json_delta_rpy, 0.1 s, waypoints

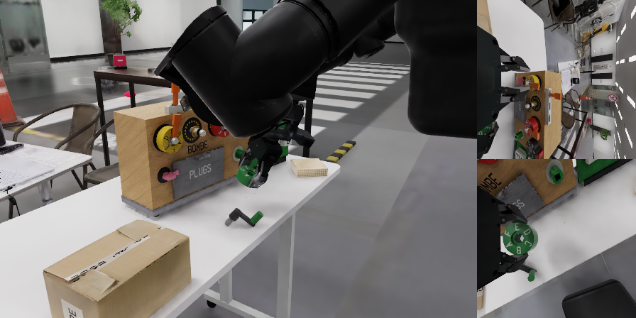R 423 -30 103, 43 12 -89, -81 48 -33, 66. L 464 132 324, 88 -6 -48, -7 -100 -1, 34. Camera -128 780 500, 55 -76 -33, -81 -58 0

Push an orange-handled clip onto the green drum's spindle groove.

{"right": {"position": {"x": 5.5, "y": 5.9, "z": 9.5}, "rotation": {"roll": 2.2, "pitch": -5.0, "yaw": -2.6}, "grip": 0.52}, "left": {"position": {"x": 32.4, "y": -24.3, "z": 17.4}, "rotation": {"roll": -0.6, "pitch": -3.8, "yaw": 3.4}, "grip": 0.33}}
